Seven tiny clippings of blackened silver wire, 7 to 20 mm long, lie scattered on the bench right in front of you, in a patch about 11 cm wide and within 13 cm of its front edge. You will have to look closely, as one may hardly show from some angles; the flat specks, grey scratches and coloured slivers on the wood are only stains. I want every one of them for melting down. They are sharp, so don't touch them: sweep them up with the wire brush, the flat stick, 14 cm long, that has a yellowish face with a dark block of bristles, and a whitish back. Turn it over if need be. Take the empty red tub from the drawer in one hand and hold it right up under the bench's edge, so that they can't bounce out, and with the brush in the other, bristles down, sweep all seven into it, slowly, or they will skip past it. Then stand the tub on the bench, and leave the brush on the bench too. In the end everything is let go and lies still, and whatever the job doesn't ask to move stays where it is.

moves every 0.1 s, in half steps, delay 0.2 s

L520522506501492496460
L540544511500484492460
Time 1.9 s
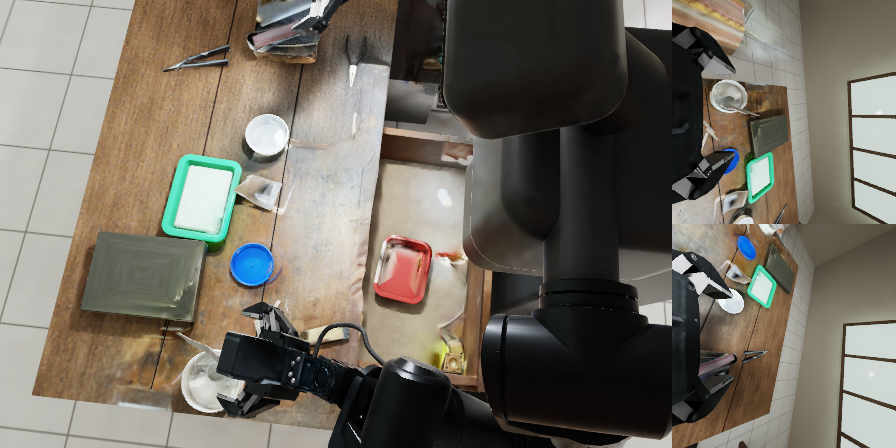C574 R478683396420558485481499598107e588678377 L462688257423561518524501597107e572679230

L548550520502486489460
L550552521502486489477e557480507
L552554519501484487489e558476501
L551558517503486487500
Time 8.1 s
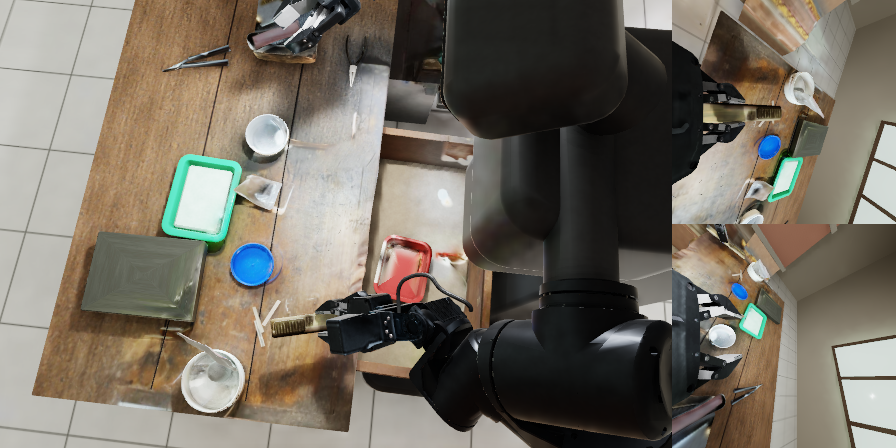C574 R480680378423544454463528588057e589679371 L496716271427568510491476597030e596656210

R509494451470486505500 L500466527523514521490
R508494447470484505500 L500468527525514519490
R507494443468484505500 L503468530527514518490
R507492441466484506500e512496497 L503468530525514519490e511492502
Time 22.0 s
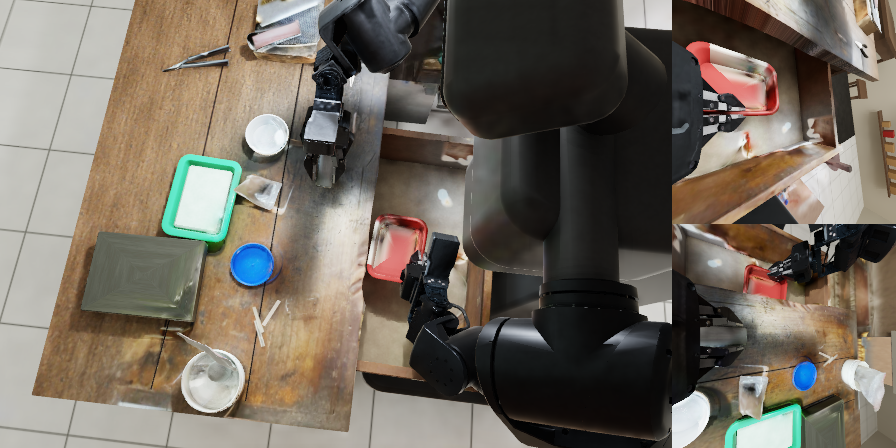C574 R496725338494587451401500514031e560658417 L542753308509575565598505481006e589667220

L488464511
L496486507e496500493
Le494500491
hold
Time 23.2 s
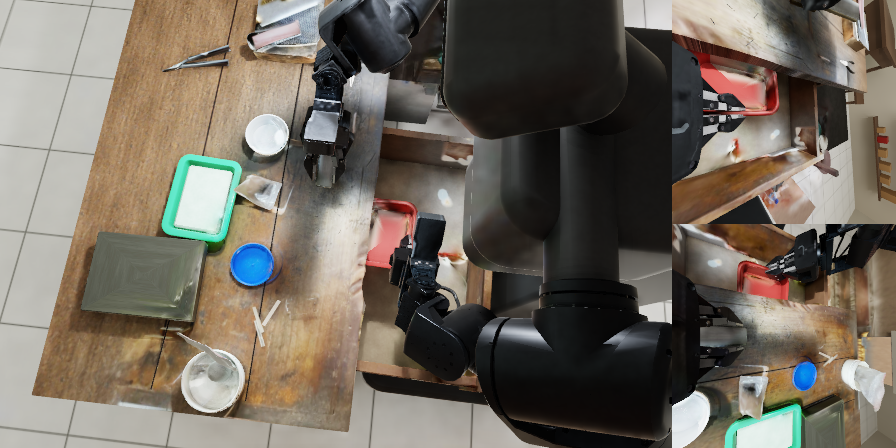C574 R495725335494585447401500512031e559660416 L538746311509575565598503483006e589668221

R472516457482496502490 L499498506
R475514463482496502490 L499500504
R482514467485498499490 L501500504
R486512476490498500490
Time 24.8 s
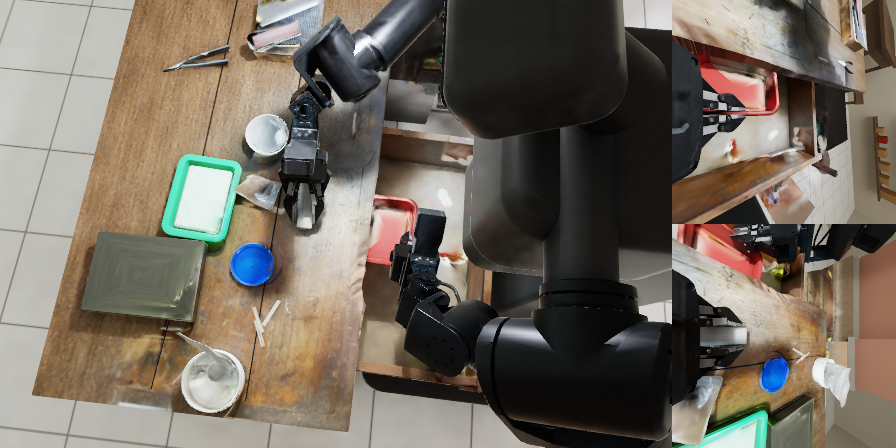C574 R486733319495570428400499506031e555668406 L538745312509575565599503483006e589668221

R503508503
R503508503
R503508503
R505508503
R505508503
R503508503
R503506503
R503506503
R503506503
R503506503
R511506504
R520504506
R531504503
R539504501
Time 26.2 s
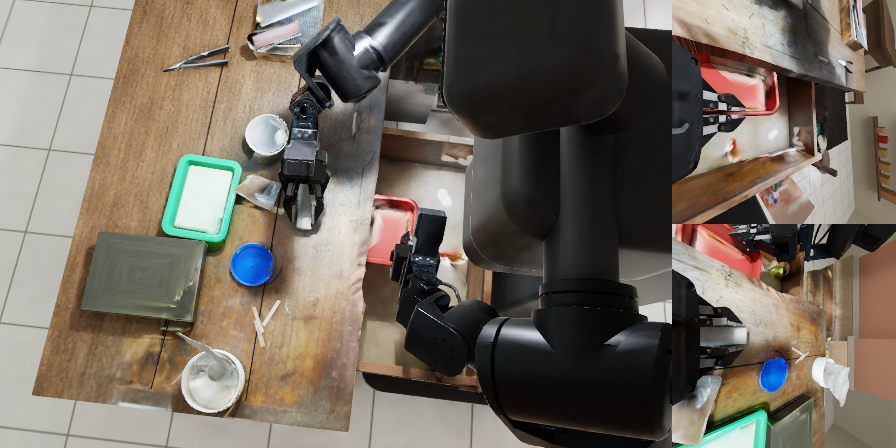C574 R486733320494570429400499507031e556668406 L539745312509575565598503483006e589668221

R541504501
R541504501
R541506501
R541506499
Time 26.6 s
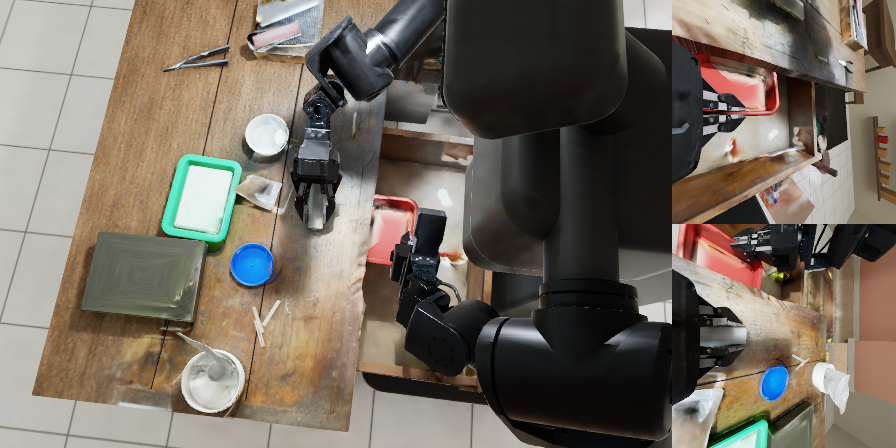C574 R493733319494570429400499507031e560667408 L539745312509575565598503483006e589668221

R543504498
R543504500
R543506500
R541506499
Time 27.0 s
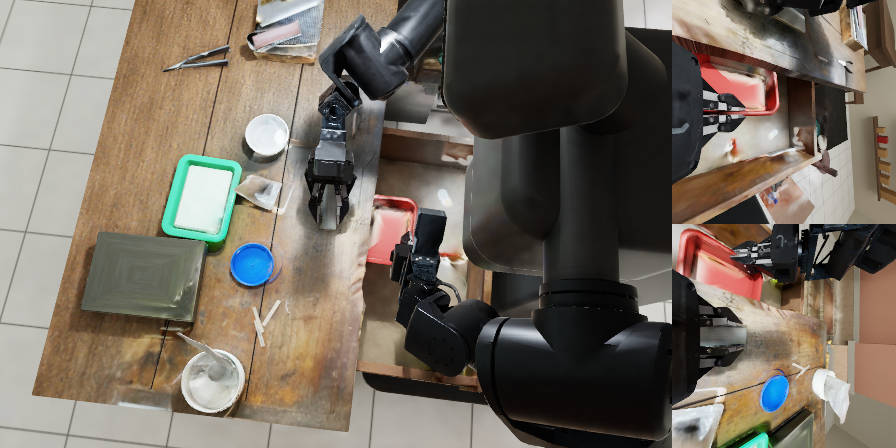C574 R499733319494570429400499507031e564665410 L539745312509575565598503483006e589668221

R543504498
R543504500
R543504500
R541504501
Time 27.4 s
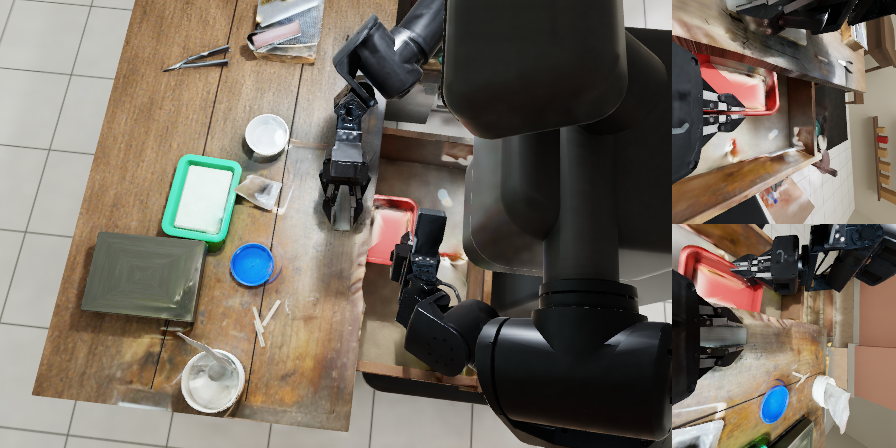C574 R505733319494570429400499507031e567664412 L539745312509575565598503483006e589668221

R543504498
R543504498
R543504498
R541504501
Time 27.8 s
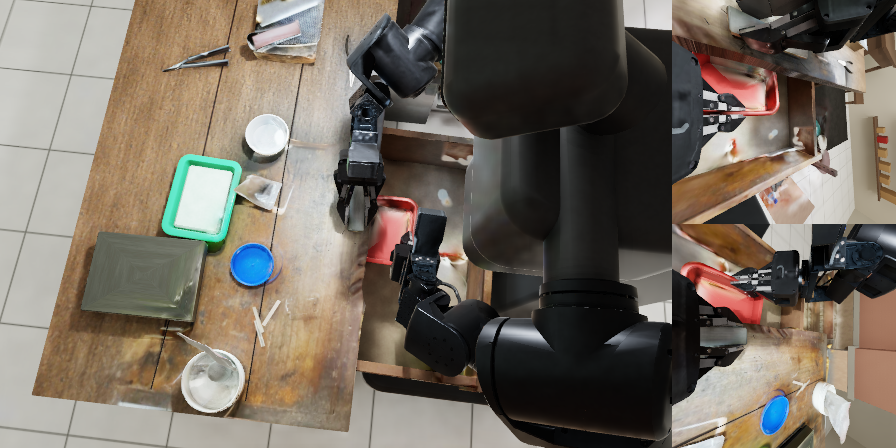C574 R512733318494570429400499507031e571662414 L539745312509575565598503483006e589668221

R539504501
R535504500
R529504499
R521496501
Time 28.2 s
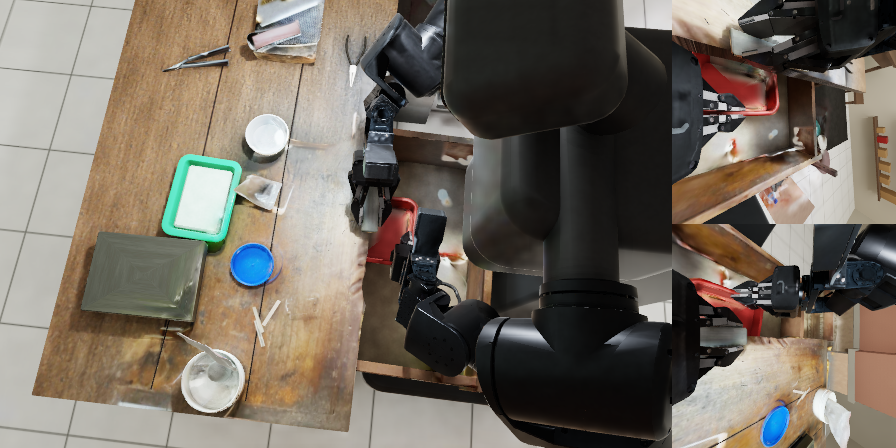C574 R518733318494570429400499507031e574660415 L539745312509575565598503483006e589668221

R516492500
R508488500e512498499
R503486497e510498500
R501486498
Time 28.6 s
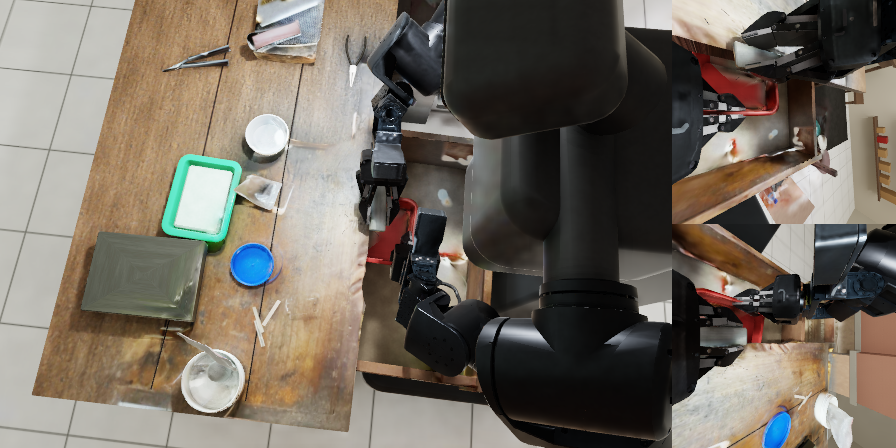C574 R521732318496571429400500506031e575659416 L539745312509575565598503483006e589668221

R501486498
R500486500
R498490499
R498494499
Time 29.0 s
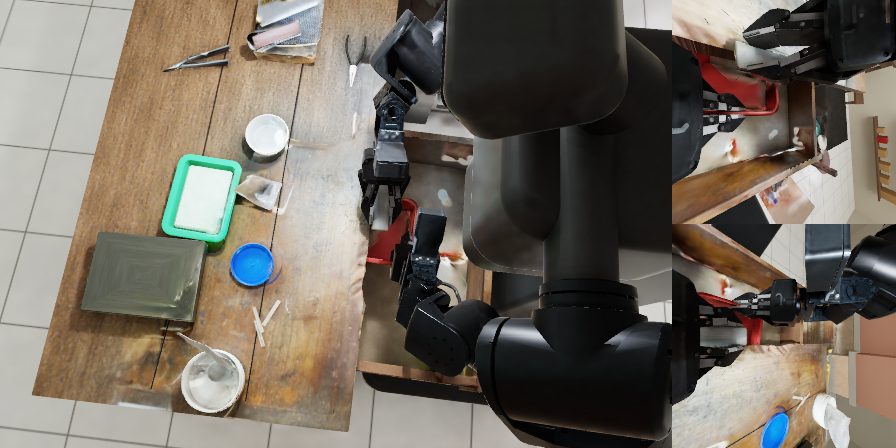C574 R522731318496570429400500506031e576659416 L539745312509575565598503483006e589668221

R498494499
R498494499
R498496499
hold
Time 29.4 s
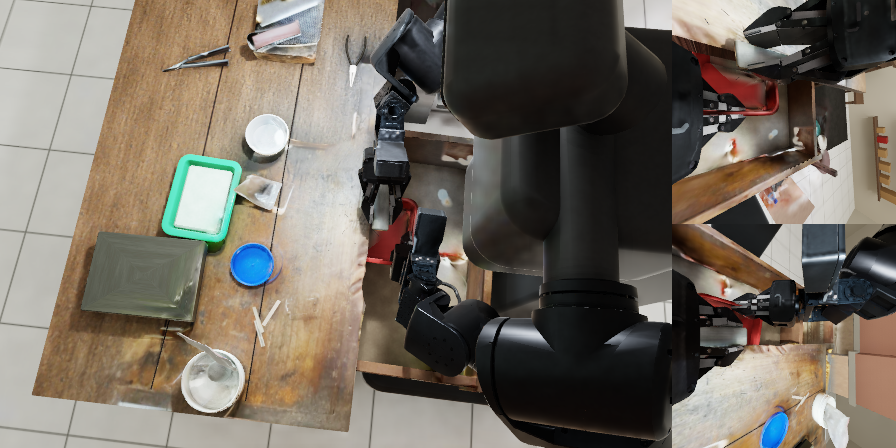C574 R522730318496570429400500506031e576659416 L539745312509575565598503483006e589668221

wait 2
R470498497 L500502500
R440500491 L500506500
R426500491 L500506500
R424498491 L501506496
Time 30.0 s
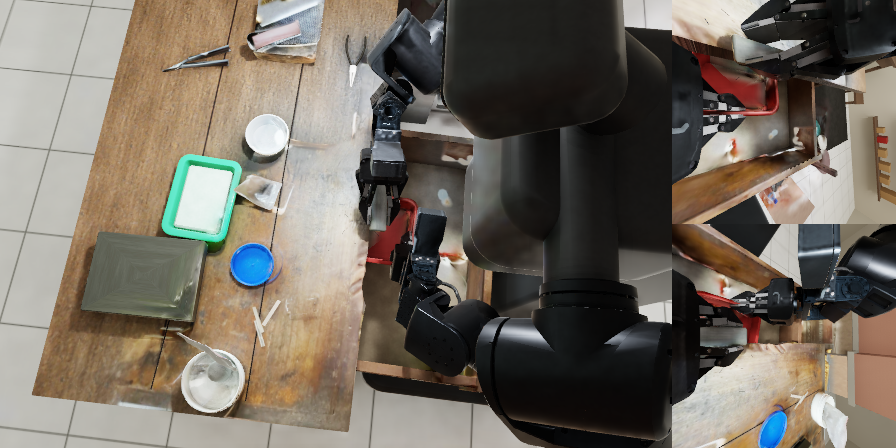C574 R515730317496570429400501506031e573662414 L538745313508575565598504483006e588668221

R422498491 L503506493
R424498491 L503506493
R424498489 L502506491
R424500489 L502506489
